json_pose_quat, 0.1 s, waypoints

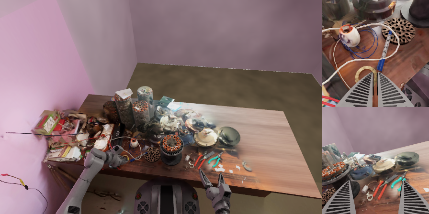R 367 -263 200, 94 0 -35, -10 -96 -26, 119. L 528 289 42, 34 -36 -87, -72 -69 0, 9. Camera -44 8 1221, 68 2 -73, 0 -100 -2
{"right": {"position": [0.367, -0.263, 0.200], "rotation": [0.080, -0.812, 0.116, -0.566], "gripper": 0.119}, "left": {"position": [0.528, 0.289, 0.042], "rotation": [0.100, 0.889, -0.379, 0.236], "gripper": 0.009}}

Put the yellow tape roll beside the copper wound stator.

{"left": {"position": [0.500, 0.263, 0.048], "rotation": [0.112, 0.874, -0.413, 0.230], "gripper": 0.000}}
